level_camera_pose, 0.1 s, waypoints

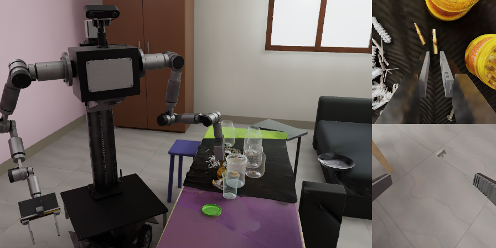R -582 908 1118, 40 64 -66, -86 1 -51, 92. L 198 842 1586, 14 99 -2, -17 0 -99, 12. Base. Camera 860, 0 34 94, 100 0 0
R354727529540564434414501449092 L549710647514599498483500401012 B500500500

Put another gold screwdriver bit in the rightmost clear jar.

R354727530540563434414502449092 L550711646514599497483500401012
